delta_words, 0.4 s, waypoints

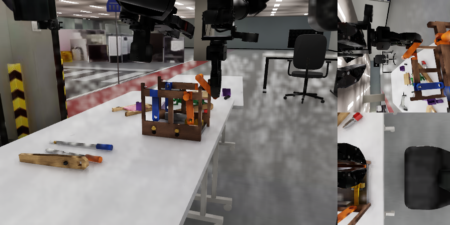R 160 188 937, 1 100 0, -32 1 -95, 6. L 44 -5 868, 51 29 81, -84 -1 54, 37. Camera 318, 0 27 96, 100 0 0

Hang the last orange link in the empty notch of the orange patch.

R down 9 tipaway 0 close 6 L right 0 open 1
